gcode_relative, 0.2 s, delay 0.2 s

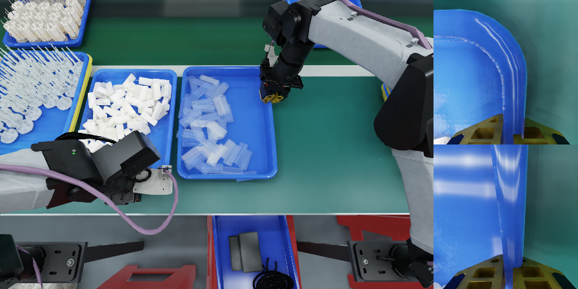R 400 -140 30, -18 21 -96, 0 -98 -21, 4. L 178 193 23, 20 -1 -98, -98 1 -20, 4. Camera 57 1 565, 36 0 -93, 0 -100 0

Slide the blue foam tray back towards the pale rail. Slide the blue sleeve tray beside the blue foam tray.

T1 G91 G1 X1.0 Y0.2 Z2.6 A-0.1 B-0.2 C0.0 S2.3
T2 G91 G1 X0.0 Y0.7 Z0.9 A0.1 B-0.1 C0.1 S2.2
